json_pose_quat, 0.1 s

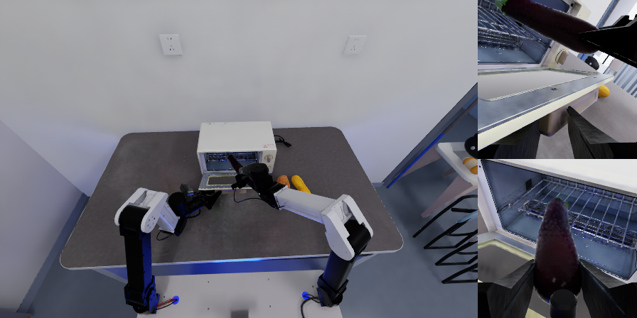R 443 -31 154, 79 40 -46, 46 -89 0, 39. L 385 81 90, 54 -84 -6, -72 -50 49, 23. Camera -83 3 848, 66 -2 -75, -4 -100 0
{"right": {"position": [0.443, -0.031, 0.154], "rotation": [0.122, -0.831, -0.200, -0.505], "gripper": 0.039}, "left": {"position": [0.385, 0.081, 0.090], "rotation": [0.467, 0.708, -0.176, 0.500], "gripper": 0.023}}

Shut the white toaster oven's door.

{"right": {"position": [0.481, -0.012, 0.138], "rotation": [0.125, -0.822, -0.203, -0.516], "gripper": 0.000}, "left": {"position": [0.386, 0.082, 0.089], "rotation": [0.467, 0.714, -0.169, 0.494], "gripper": 0.016}}
